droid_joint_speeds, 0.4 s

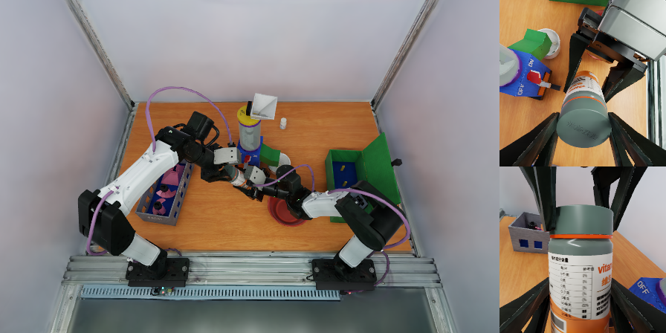R joints 43 93 32 49 -25 -20, 264 37 158, 36 91 -20, 92 -31 25, 52. L joints -29 87 80 -60 28 51, 263 72 215, 5 -57 -82, -100 -8 -1, 49. Camera -160 -12 966, 51 2 -86, 1 -100 -1

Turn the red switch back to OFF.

[0.01, 0.00, 0.02, 0.00, -0.01, 0.01, 0.08, 0.00, -0.01, -0.02, 0.03, 0.01, 0.02, 0.53]
